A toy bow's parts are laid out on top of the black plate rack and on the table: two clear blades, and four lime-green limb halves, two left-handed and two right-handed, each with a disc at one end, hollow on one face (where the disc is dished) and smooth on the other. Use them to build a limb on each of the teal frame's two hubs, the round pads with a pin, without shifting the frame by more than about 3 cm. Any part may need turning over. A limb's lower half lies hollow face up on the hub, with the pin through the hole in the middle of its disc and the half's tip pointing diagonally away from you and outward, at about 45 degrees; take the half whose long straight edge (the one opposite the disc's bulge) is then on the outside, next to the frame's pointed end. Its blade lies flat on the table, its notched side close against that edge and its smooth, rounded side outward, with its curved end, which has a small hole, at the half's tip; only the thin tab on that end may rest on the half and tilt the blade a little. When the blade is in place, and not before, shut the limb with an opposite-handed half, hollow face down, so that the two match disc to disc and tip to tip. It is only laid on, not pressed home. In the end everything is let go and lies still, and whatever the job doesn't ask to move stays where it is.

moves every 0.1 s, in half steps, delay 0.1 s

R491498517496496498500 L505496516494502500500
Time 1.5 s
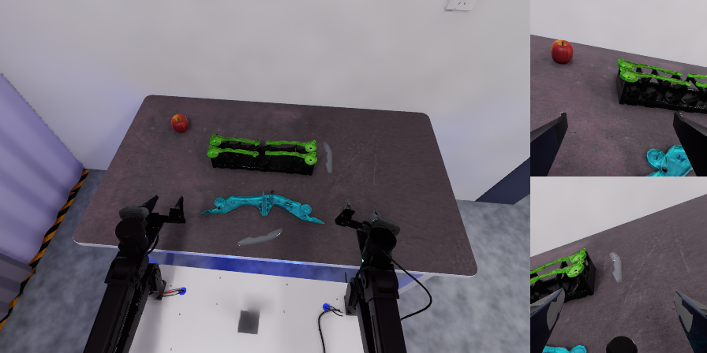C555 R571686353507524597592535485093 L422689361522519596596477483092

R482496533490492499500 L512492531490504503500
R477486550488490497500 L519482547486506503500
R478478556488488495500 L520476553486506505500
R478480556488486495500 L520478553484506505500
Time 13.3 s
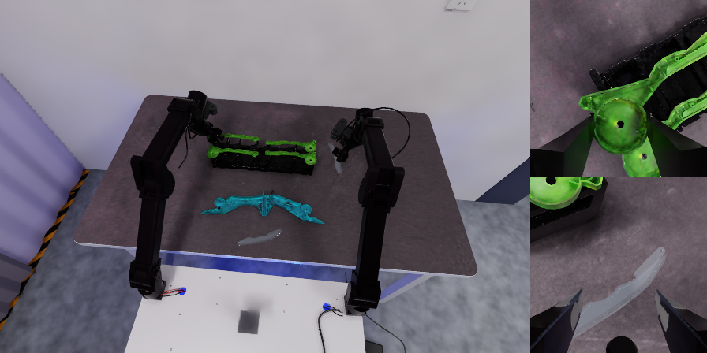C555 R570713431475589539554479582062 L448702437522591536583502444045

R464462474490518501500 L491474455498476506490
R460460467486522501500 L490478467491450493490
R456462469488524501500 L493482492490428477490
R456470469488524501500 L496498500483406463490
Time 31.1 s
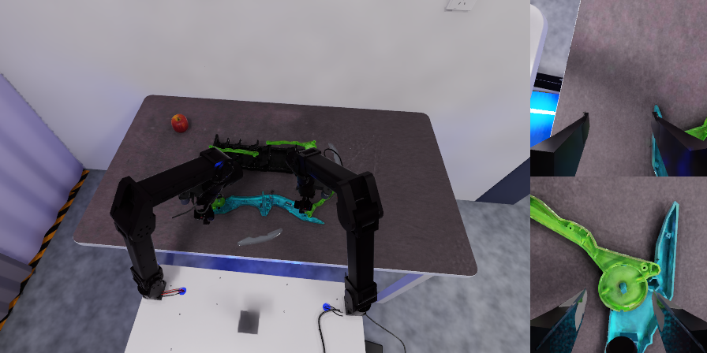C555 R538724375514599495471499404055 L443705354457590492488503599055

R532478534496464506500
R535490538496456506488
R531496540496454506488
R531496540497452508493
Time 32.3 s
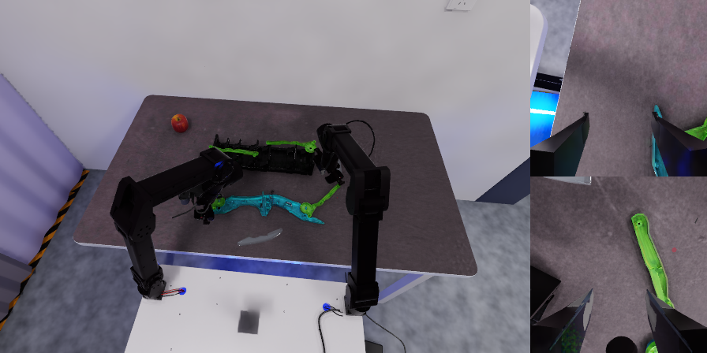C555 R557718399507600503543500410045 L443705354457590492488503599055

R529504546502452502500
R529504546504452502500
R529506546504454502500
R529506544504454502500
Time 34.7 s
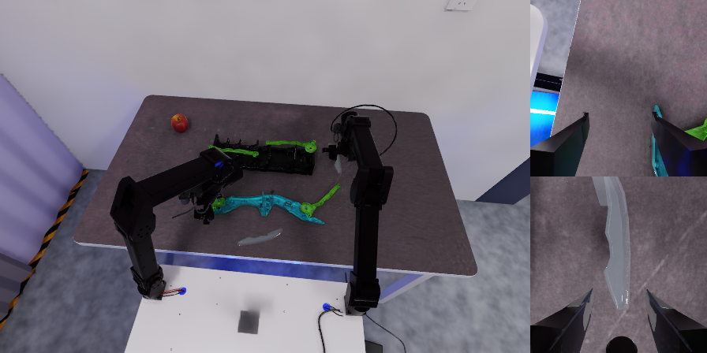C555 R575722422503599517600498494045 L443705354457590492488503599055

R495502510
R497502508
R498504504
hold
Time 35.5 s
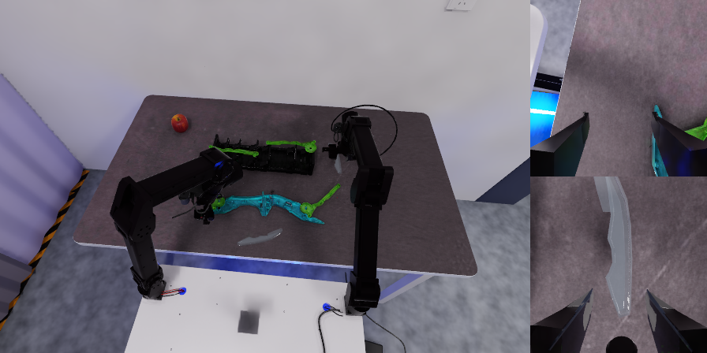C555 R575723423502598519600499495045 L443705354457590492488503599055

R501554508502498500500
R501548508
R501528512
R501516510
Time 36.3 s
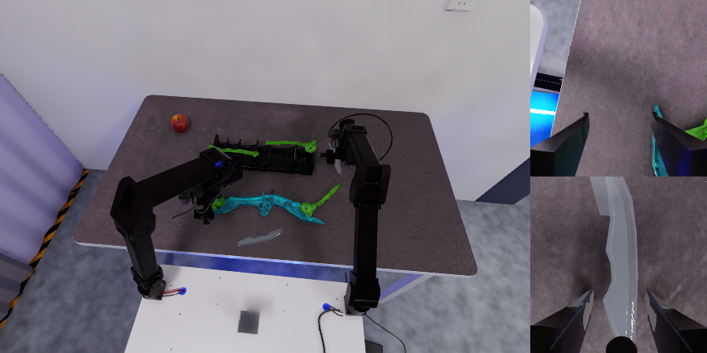C555 R575733425501598520600499496045 L443705354457590492488503599055

R500504498
R500504498
R500504498500500500469
R500504498500500500469
R500504496498500500481
R500504496498500500488
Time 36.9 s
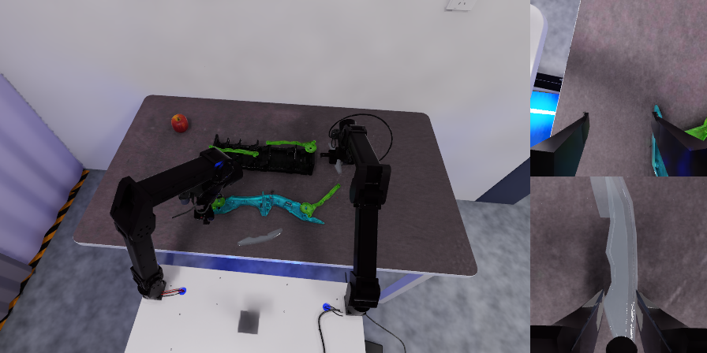C555 R575733426501598521600499496027 L443705354457590492488503599055

R500504496498500500488
R500504496498500500488
R500494496
R500484496
R500458496
R500438500
R500446506
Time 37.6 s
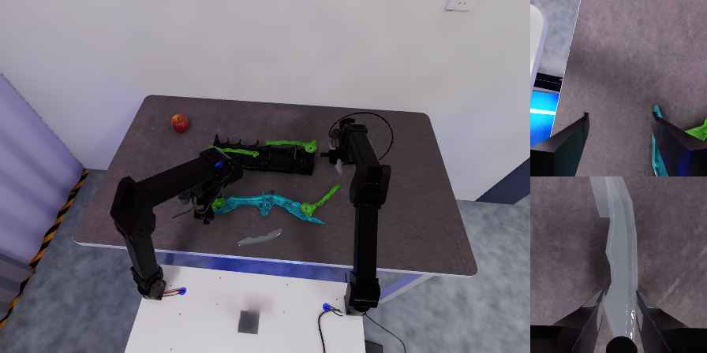C555 R575730424501598518600499496027 L443705354457590492488503599055

R500470504
R500488502
R500486506
R500486506
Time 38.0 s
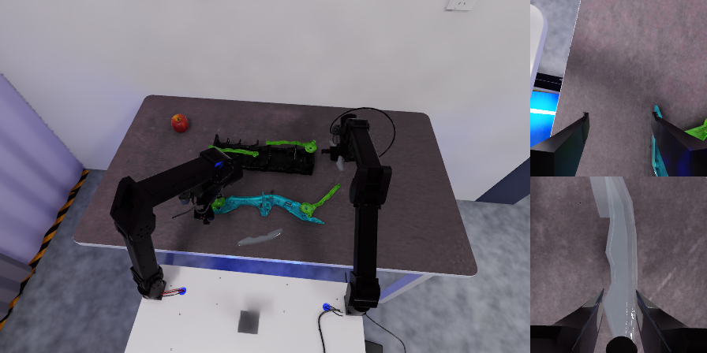C555 R575727424501598518600499496027 L443705354457590492488503599055

R500486506
R500488506
R500488506
R500490506
R500494504
R500496502
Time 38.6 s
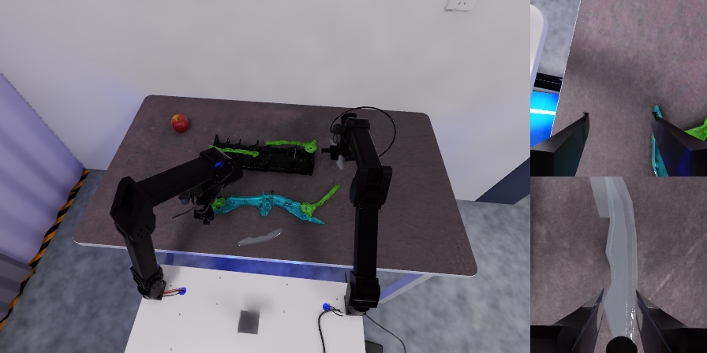C555 R575725425501598519600499496027 L443705354457590492488503599055

hold
hold
hold
hold
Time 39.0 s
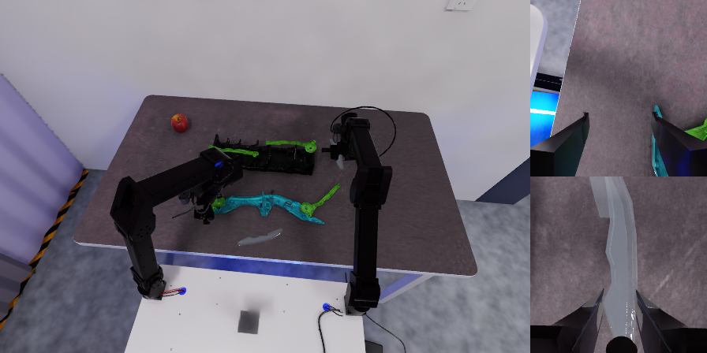C555 R575725425501598520600499496027 L443705354457590492488503599055

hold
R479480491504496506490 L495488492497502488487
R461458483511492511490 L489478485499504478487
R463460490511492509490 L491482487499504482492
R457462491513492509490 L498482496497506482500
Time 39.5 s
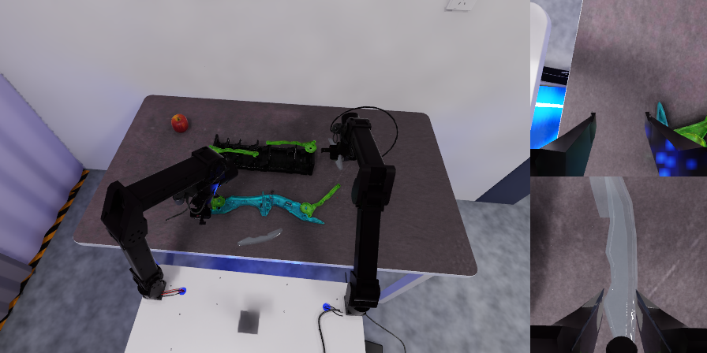C555 R572720423498597523600503498026 L442702352464593493490504599043

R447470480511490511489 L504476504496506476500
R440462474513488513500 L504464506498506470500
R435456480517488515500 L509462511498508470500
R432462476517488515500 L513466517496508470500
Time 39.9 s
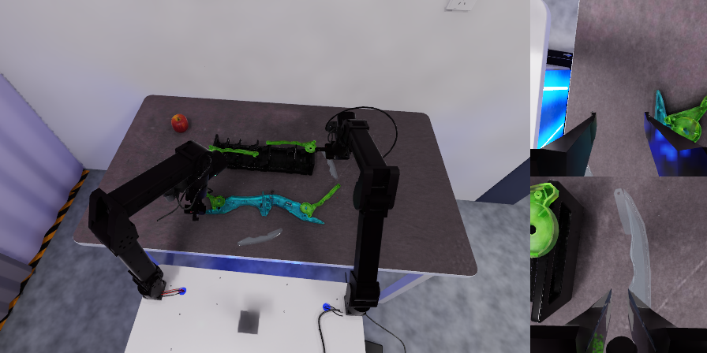C555 R562713419490595530599509505014 L442697353478597493493506600042

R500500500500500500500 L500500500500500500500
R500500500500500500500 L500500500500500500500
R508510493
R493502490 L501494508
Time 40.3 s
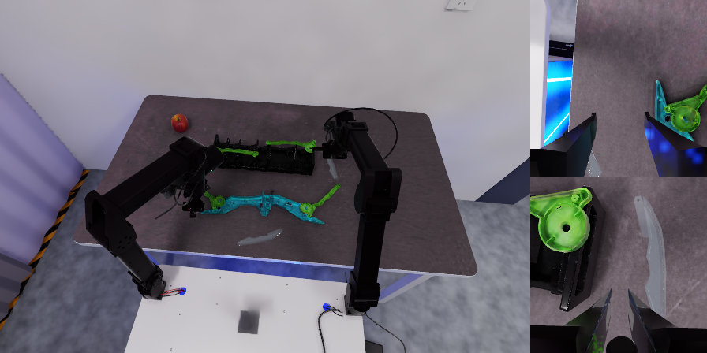C555 R559711417486593533599512508014 L443695353483598492495507600042

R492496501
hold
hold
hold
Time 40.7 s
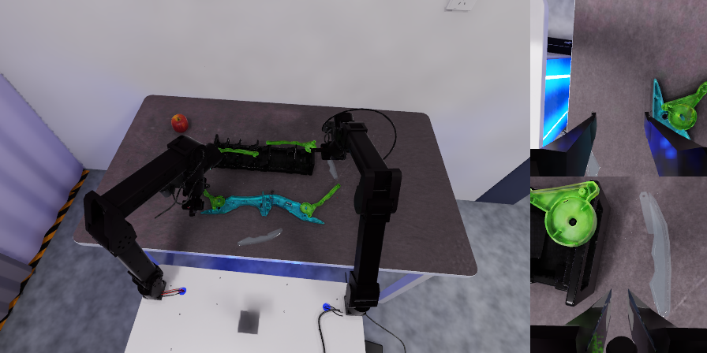C555 R558711417486593533599512509014 L443694354485598492495507600042

R510508499504498500523
R520516501508498497523
R530522504512498495514
R533522508514496495500
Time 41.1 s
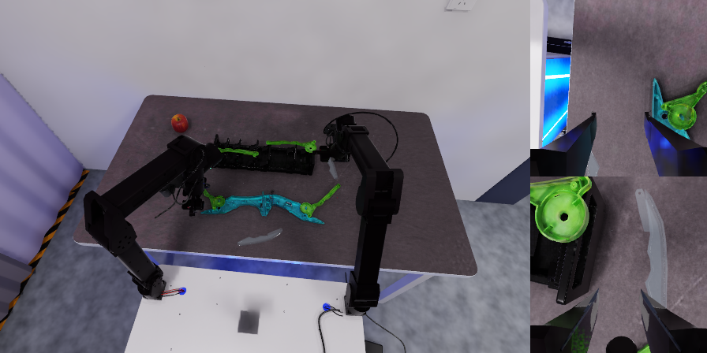C555 R560713416486593535599511509036 L443694354485599492495507600042

R533522510516496495500
R531520510516496495500
R525518510516494495500
R521516511516494495500
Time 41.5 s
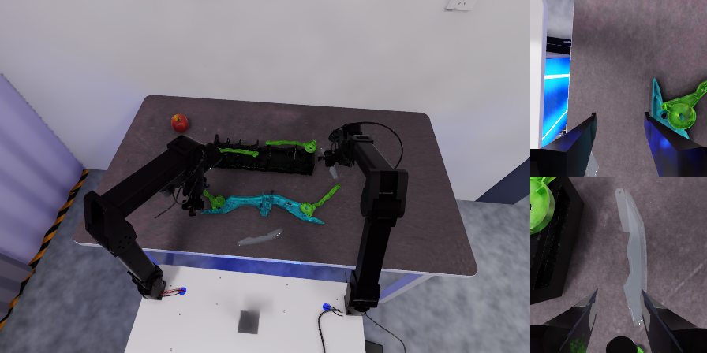C555 R566718417488590542599508512036 L443694354485599492495507600042

R511508509512496497500
R509508509512496497500
R507510510512496497500
R507510508510498497500
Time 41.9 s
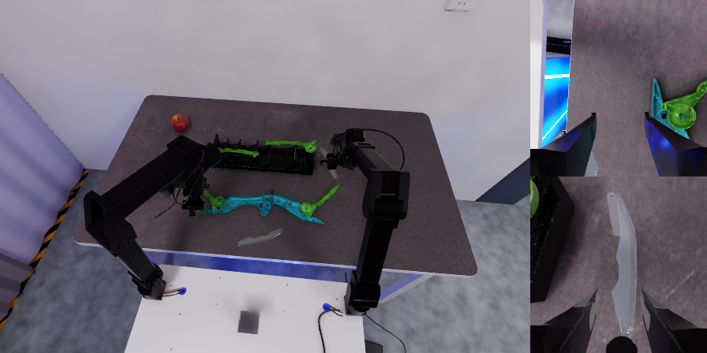C555 R568720418489587548599505515037 L443694354485599492495507600042

R505508510510498497500
R503508512512496495500
R503506510510496495500
R503504510508498497500
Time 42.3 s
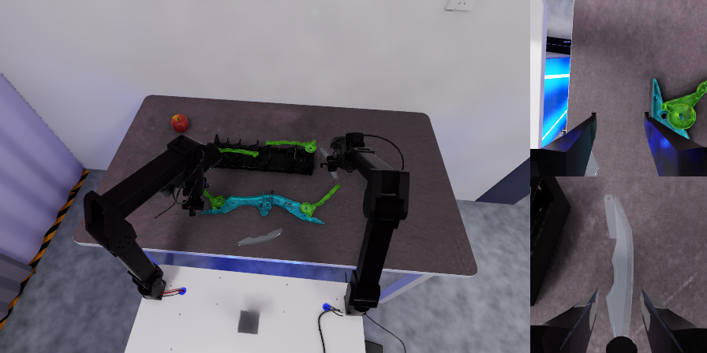C555 R569723419489584553599502517037 L443694354485599492495507600042

R503506510508500497500
R503506508
R502506506
R502504504
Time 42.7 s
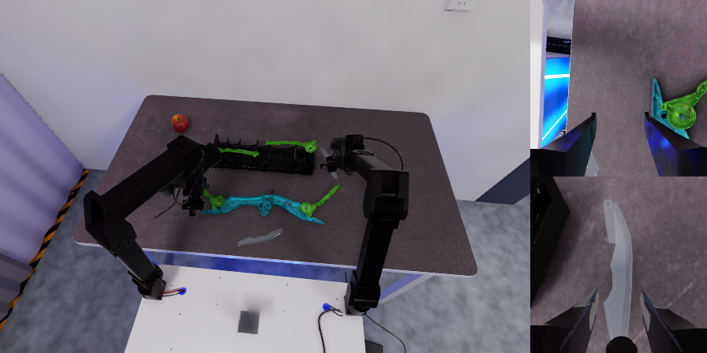C555 R569723420489582556598501518037 L443694354485599492495507600042

R502506502
R502506502
R502506502
R502504500
hold
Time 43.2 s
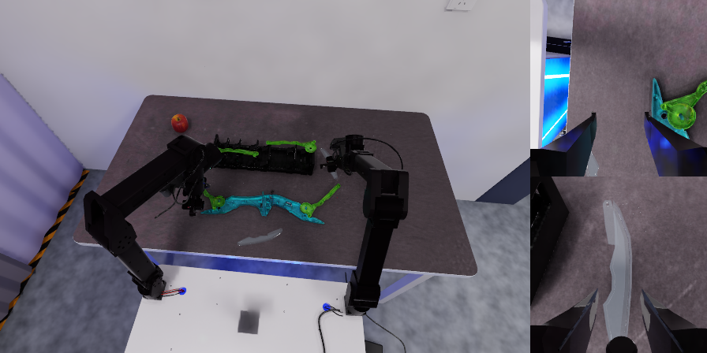C555 R569724420490582556598500518037 L443694354485599492495507600042

hold
R501518512
R502538524498500500500
R502544526
R502538524
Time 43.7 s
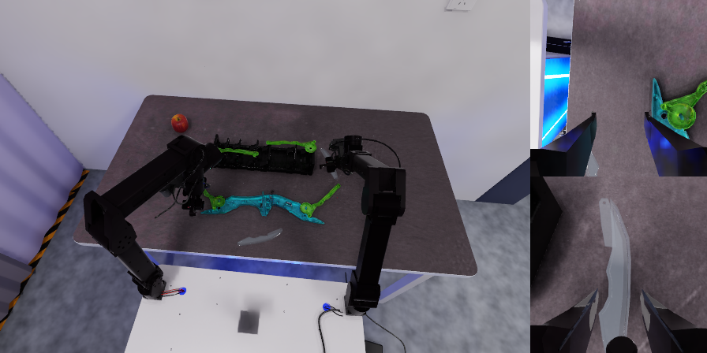C555 R569729423490583555598501518037 L443694354485599492495507600042

R501520520
R501514514
R501504508
hold
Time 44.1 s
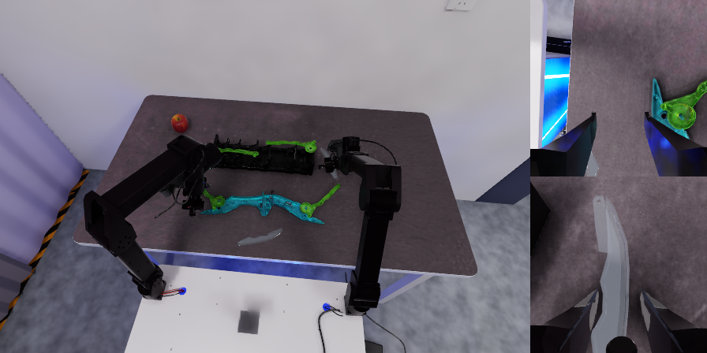C555 R569733426490583555598500518037 L443694354485599492495507600042

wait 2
R500504498
R500504498
R500504498498500498472
R500502498498500498472
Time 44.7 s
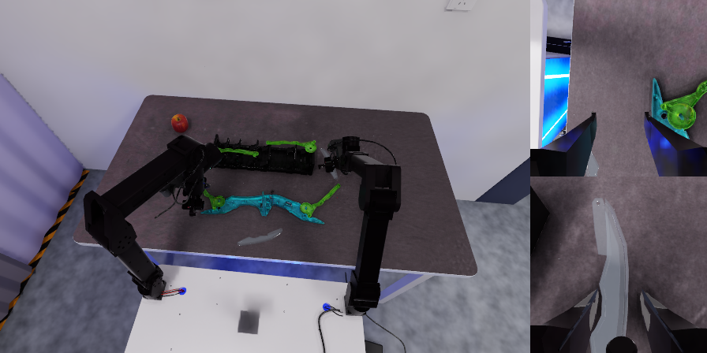C555 R570733426490582556598500518031 L443694354485599492495507600042

R498504496498500500483
R498504496498500500489
R498502496498500500489
R498502496498500500489
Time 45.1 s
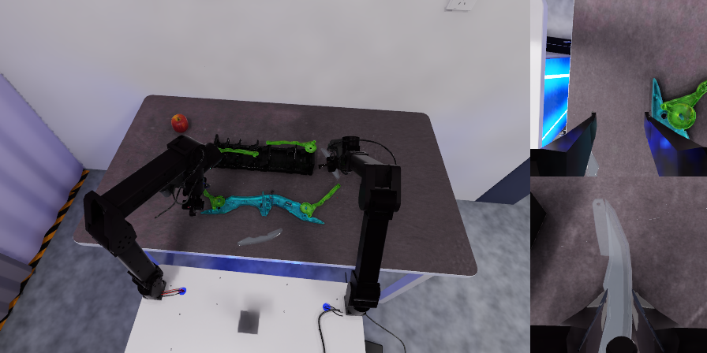C555 R570733427491583556598499517021 L443694354485599492495507600042

R498492496
R498482496
R500460496
R502436500
R505442508
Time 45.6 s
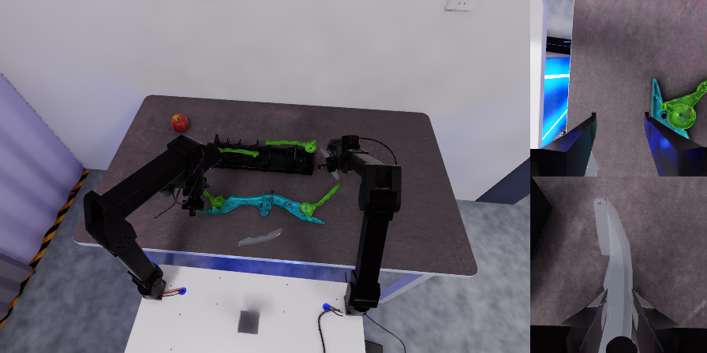C555 R569731425490585553598500518021 L443694354485599492495507600042

R505462510506500500490
R502486506
R502488506
R503486510
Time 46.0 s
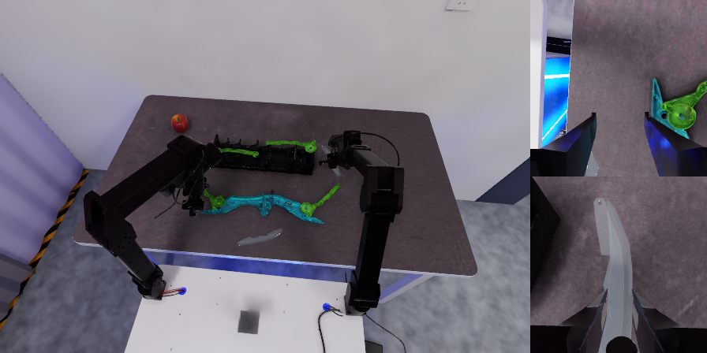C555 R569726425490584553598500518021 L443694354485599492495507600042

R505486510
R503486508
R502490506
R500492506
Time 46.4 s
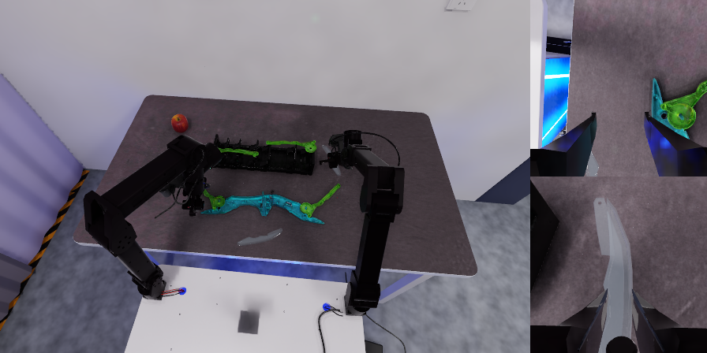C555 R569725425491584554598500518021 L443694354485599492495507600042

R500494504
R500496502
hold
hold
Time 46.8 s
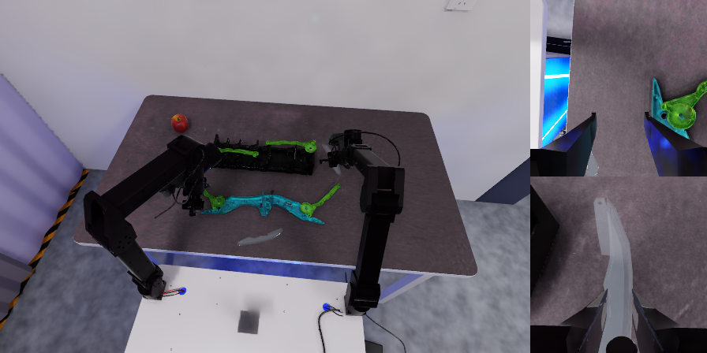C555 R570725426491583554598499518021 L443694354485599492495507600042

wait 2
R492486495503506510490 L507496510501504490500
R483472491507512520490 L513492521503506480500
R473458486510518529490 L513494519499538482500
R467454484510520535490 L509498507495570488500
R461454481509520540490 L504502500493598492500
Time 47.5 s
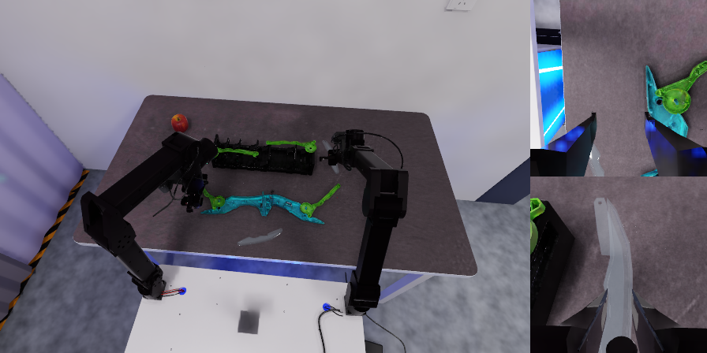C555 R567718424485579559599510511021 L444693357493600493509507599042

R456454479509520542490 L500500500493610492500
R454458477507520542490 L500500502494616494500
R452458477505518542490 L500500502494618494500
R450460475505516544490 L500500502494618494500
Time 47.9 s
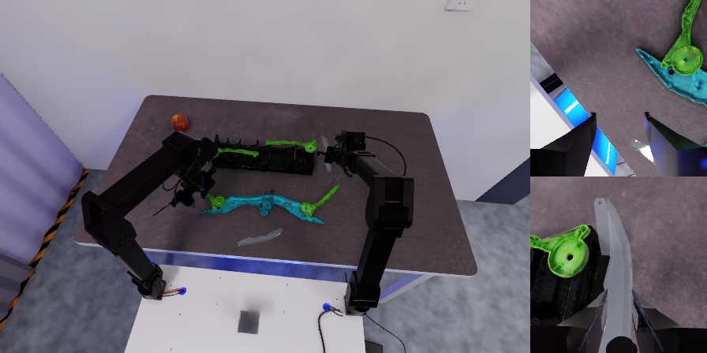C555 R559709420474570566594534501021 L444693358494600493568510573042

R450462475503516544490 L500500502494618494500
R450464473501514544490 L500502502494618494500
R450464473501512544490 L500500502496620494500
R448466471499512544490 L500500502496620494500
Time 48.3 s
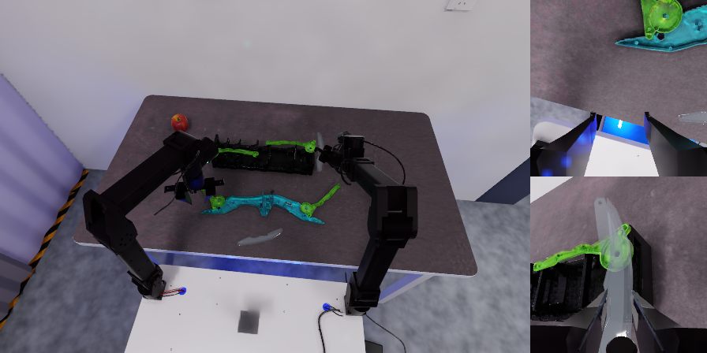C555 R550702415463560571581558494021 L445694359493599492599508510042

R446466472497510546490 L502500504495620492500
R444468472495508546490 L502500502493618492500
R446470472495506544490 L502500502493618492500
R444472470493504545490 L504502504493620492500
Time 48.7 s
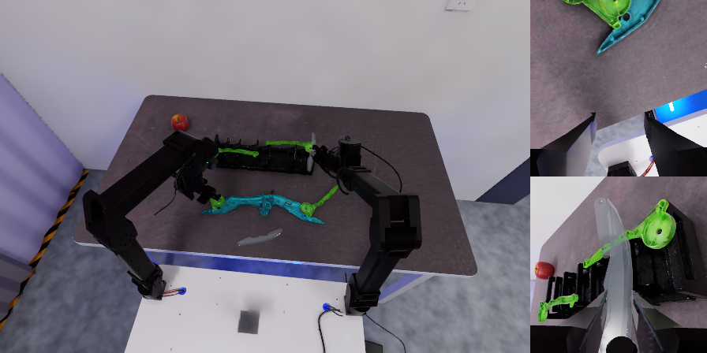C555 R540695410451549572562578488020 L445694359493599493582502442042

R444472470493504545490 L504500504495620492500
R444474468491502545490 L504500504493620492500
R444474468491500545490 L506500502493618492500
R442476468489500545490 L506502502493610492500
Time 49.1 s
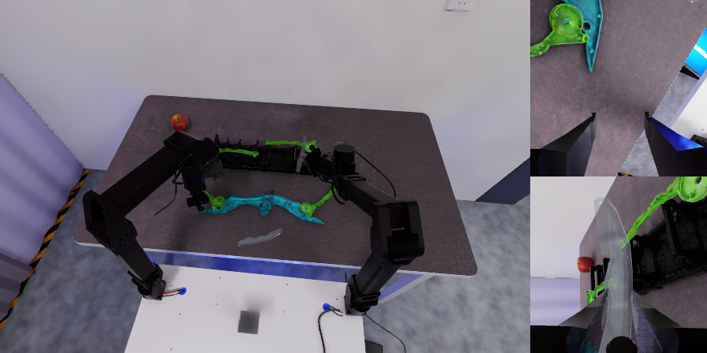C555 R529690403440538571538591484020 L446694359492599493523496403042

R442476468487498543490 L506502502493602492500
R442478468485496543490 L515496515501568480500
R444480466485494543490 L526492528504538468500
R444484466483492541490 L535488538505520458500
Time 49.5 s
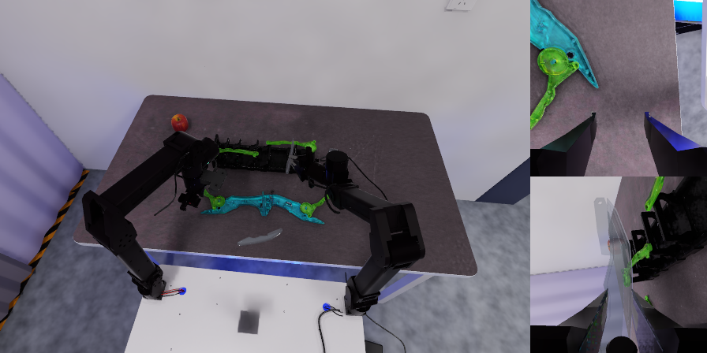C555 R518686397430526567513596477020 L447693360495600495471494405042

R446484468483490541490 L541486541505516454500
R448486471481490539490 L541484541505516452500
R450492471478488538490 L541484541505516452500
R454494471476486536490 L543484541505516454500
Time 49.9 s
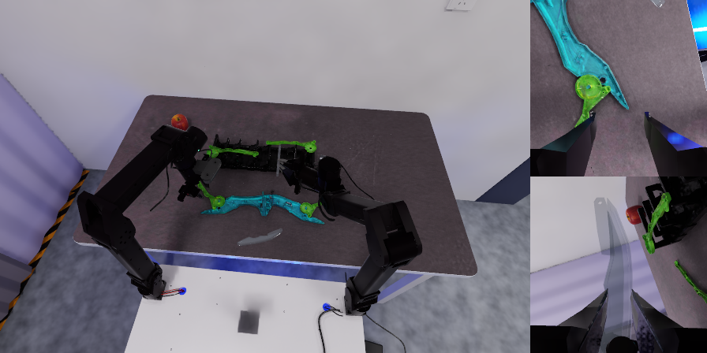C555 R508683391421514559491594467020 L452691367521598497462505407042

R456496471476484536490 L545482541505516454500
R458496473474482534490 L545482541505516452500
R460496475474482534490 L543480539505516452500
R466498476472480530490 L545480539507516451500
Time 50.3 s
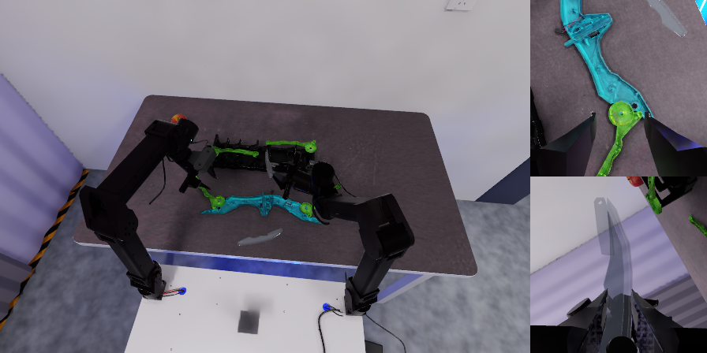C555 R500682386413504550476584452020 L458688374545589496458517411042

R468498478472480530490 L545480539507516451500
R471498480472478528490 L545482537507516451500
R471498482472476526490 L544482533505514454500
R477498484470474524490 L544484527505514456500
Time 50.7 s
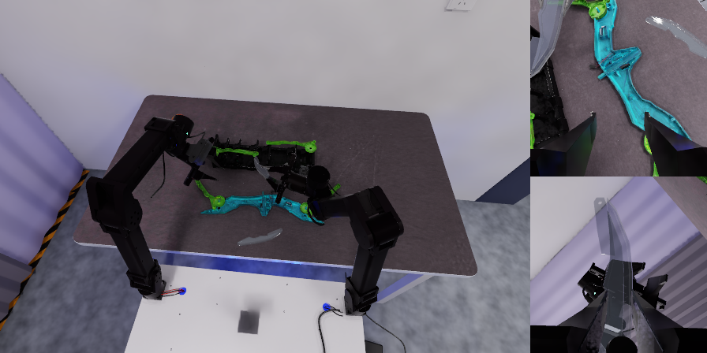C555 R494682383408495538470570435020 L464686381567574494458531415042

R479500483469474522490 L542484523505514456500
R487500489479484513490 L527488514504508470500
R489500491479484511490 L527490510504508470500
R489502493477480512490 L528494506504510468500
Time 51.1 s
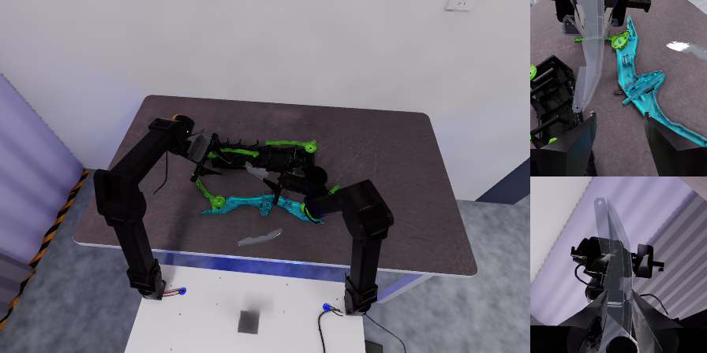C555 R491681380404488526472556422020 L469684385580559491460542418042

R491506493479482509490 L524496504502508472500
R496506494482486507490 L520496503502506474500
R498504498484488505490 L518496503502508472500
R498506498484490505490 L518498501502508474500
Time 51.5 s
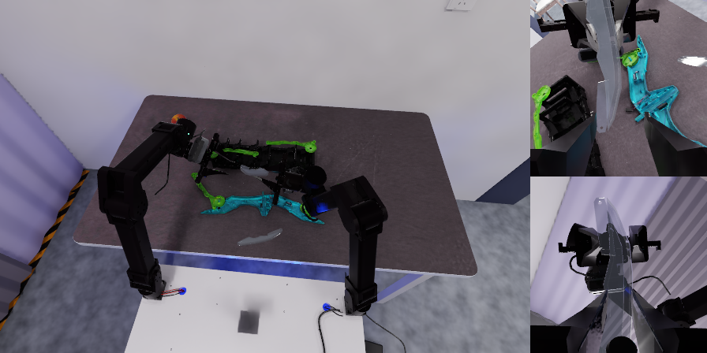C555 R489681379403485517478546414020 L473684386588547488463549421042

R500506500488494503490 L516500499501504482500
R500506500494498500490 L518498499501502488500
R500506502 L516496499499502492500
R500508502 L512496499500502494500
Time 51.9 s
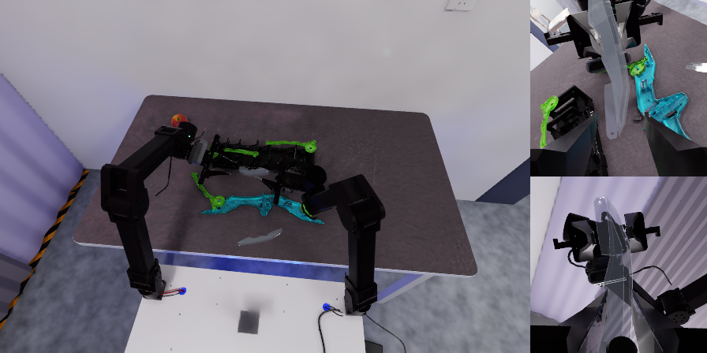C555 R489680379402484513481542411020 L474685387591540488466553422042

R500508502 L510496497498502494500
R500506502 L506496498
R500506502 L506496498
R500504502 L506496498
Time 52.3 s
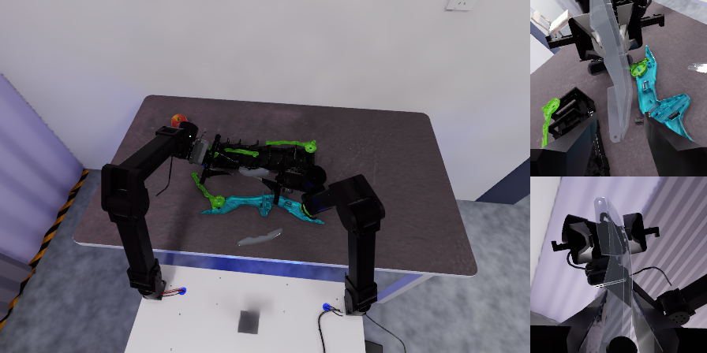C555 R489681379402484513481542411020 L475685386591539488466554423042

L506496498
L504498498
hold
hold
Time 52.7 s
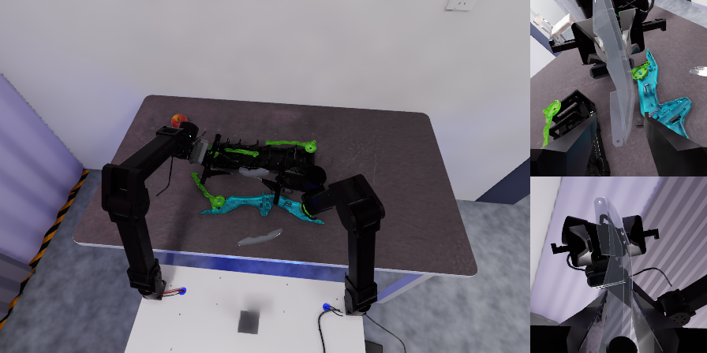C555 R489681379402484514481541411020 L476684386592537487467554422042

L516506495
L528510492500500498500
L530508492
L516502499
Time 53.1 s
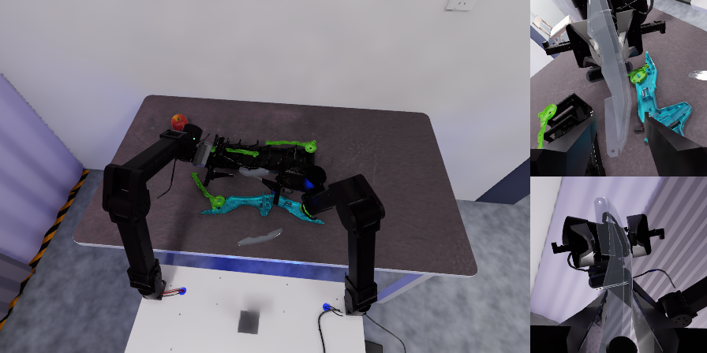C555 R489681379402484514481541411020 L479686385592537486467553422042

L514500501502500498500
L512502499
L514504497
L516502497500500498500
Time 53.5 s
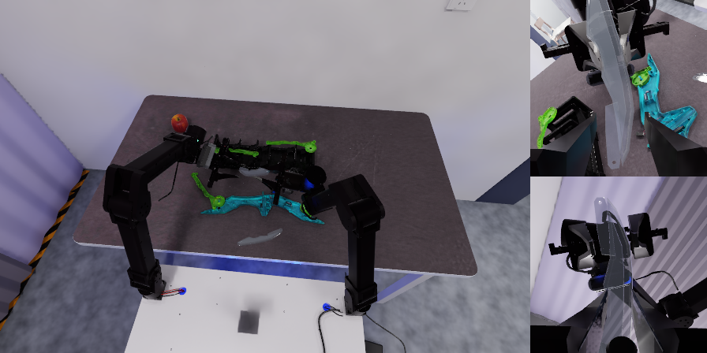C555 R489681379402484514481541411020 L482687384592536486467553422042

L512500499
L512500499
L512500497
L506500500
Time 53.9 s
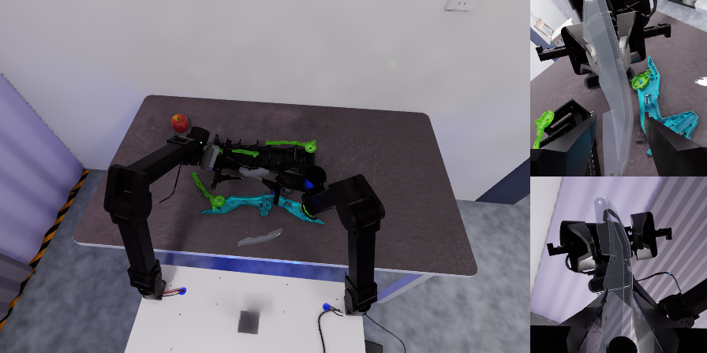C555 R489681379402484514481541411020 L484688384593535485468553422042

hold
hold
hold
L500498502502498500470
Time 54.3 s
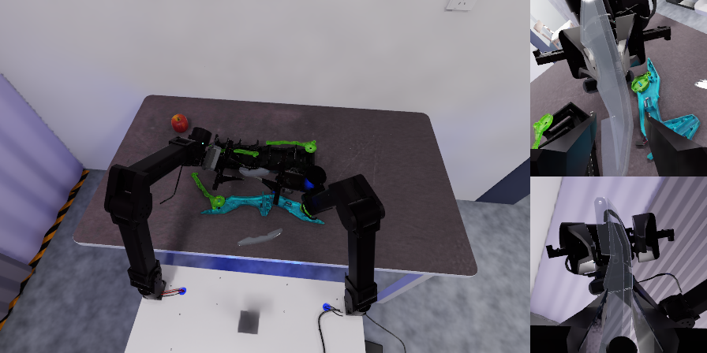C555 R489681379402484514481541411020 L485688383593535485467553422042

L500498502502500500470
L500500502502500500482
L500500500500500500488
L500500500500500500488
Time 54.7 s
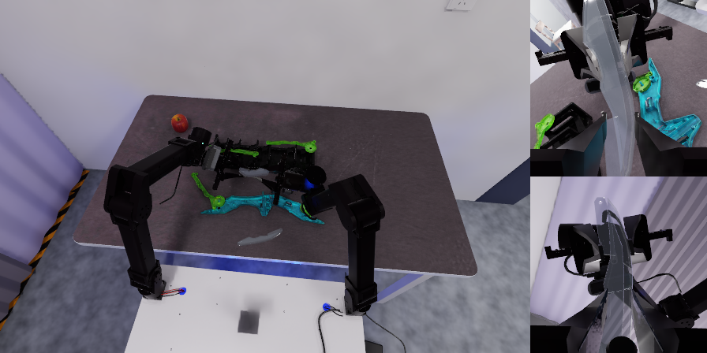C555 R489681379402485514481541411020 L485687383593534485468554422025

L500500500500500500488
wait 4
R500500502500502500516
R500500500500502500516
R500500500500500500512
R498500494
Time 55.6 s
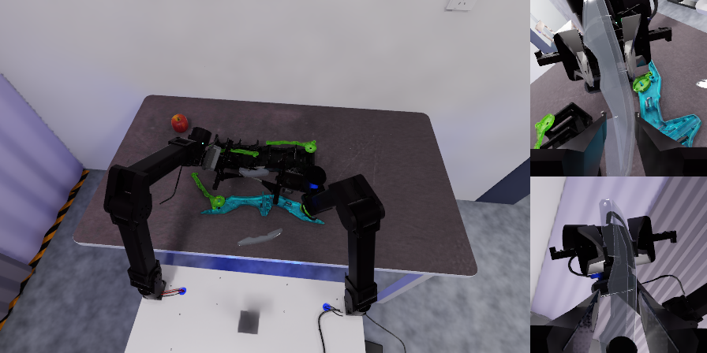C555 R489681380403484516479541411034 L485687383593534485468554422025

R498500494
R498500494
R498500496
R514502495
